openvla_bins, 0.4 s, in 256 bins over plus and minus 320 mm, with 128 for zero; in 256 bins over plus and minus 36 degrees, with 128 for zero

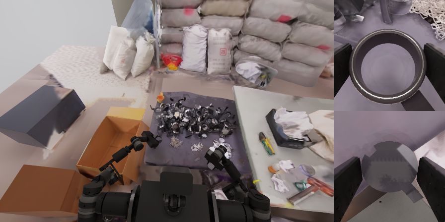R 374 458 1160, -1 66 75, 69 55 -47, 52. L -79 261 1299, 57 14 81, 60 61 -52, 64. Camera 1214, 1 -66 -75

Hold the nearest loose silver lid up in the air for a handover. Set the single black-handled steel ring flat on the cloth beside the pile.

128 128 128 128 128 128 144 128 132 133 128 128 128 176
